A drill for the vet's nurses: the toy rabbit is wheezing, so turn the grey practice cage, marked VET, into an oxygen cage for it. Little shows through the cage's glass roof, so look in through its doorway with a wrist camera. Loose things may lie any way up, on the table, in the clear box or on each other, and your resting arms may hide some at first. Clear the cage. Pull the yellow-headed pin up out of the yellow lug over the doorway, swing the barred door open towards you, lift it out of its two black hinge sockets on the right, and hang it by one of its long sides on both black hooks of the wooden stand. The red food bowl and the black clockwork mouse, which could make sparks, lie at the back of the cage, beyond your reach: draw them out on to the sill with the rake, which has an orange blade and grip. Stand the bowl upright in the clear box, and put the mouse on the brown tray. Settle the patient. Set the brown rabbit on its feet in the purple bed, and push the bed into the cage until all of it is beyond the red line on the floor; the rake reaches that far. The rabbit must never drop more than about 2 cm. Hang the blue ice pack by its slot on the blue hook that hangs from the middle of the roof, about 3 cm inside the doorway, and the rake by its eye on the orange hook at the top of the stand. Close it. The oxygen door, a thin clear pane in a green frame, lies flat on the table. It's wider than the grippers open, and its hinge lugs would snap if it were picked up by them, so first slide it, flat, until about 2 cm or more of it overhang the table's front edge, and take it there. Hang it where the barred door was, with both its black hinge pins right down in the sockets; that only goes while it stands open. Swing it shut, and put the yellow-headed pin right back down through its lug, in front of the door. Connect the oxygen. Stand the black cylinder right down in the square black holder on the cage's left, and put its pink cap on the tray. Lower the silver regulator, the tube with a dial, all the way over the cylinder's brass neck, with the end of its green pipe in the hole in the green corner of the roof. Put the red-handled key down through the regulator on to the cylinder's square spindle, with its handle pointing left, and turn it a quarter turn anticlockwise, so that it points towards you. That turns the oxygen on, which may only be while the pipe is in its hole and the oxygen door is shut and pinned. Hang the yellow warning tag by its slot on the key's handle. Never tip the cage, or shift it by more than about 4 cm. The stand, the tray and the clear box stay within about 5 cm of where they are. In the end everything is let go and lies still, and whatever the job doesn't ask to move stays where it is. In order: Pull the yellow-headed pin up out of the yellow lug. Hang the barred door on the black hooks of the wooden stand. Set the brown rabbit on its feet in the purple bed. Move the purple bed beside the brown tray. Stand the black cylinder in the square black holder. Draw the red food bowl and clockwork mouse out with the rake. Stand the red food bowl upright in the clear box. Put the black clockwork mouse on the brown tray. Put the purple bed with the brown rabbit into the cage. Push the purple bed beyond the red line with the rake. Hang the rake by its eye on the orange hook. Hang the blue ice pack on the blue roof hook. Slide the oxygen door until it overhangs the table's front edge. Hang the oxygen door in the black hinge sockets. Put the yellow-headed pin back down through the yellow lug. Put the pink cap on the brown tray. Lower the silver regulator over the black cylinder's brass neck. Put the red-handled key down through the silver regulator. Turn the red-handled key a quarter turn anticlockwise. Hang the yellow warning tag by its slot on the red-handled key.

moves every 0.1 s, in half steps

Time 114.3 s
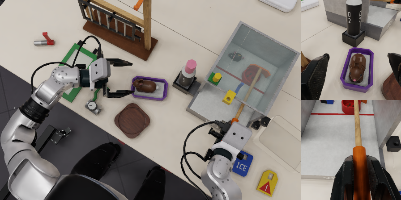C576 R559689278543552574587499451017e543676203 L490686310596526509510500400077e418674269

R493484435494472502490
R501488432497468499490
R508490432502466499490
R511488433503464498490
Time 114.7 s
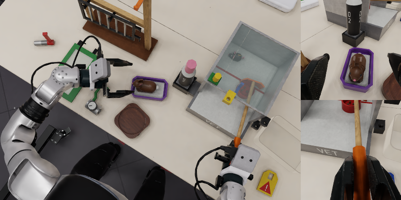C576 R560689265528555579594500466017e543670188 L490686310596526509510500400077e418674269

R514486434503466498490
R514484434504468495490
R512484435504472495490
R513484436506474494490
